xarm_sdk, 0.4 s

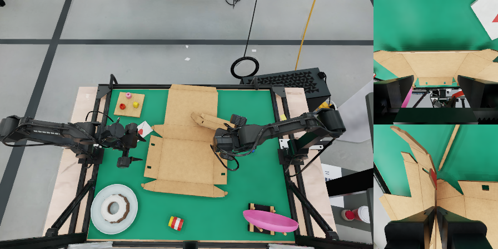R 67 -164 110, 53 12 -84, -83 28 -48, 2. L -5 213 102, -6 -71 -71, 100 -9 1, 80. Camera -284 9 1012, 40 1 -91, 1 -100 -1
right.set_servo_cartesian([67.1, -163.9, 109.8, -150.0, 14.3, -100.4])
right.set_gripper_position(25)
left.set_servo_cartesian([-5.3, 213.2, 102.5, 179.5, 45.0, 84.5])
left.set_gripper_position(850)

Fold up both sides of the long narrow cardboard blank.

right.set_servo_cartesian([49.2, -143.9, 107.8, -149.8, 14.8, -97.9])
right.set_gripper_position(0)
left.set_servo_cartesian([-5.3, 213.2, 102.5, 179.4, 45.1, 84.5])
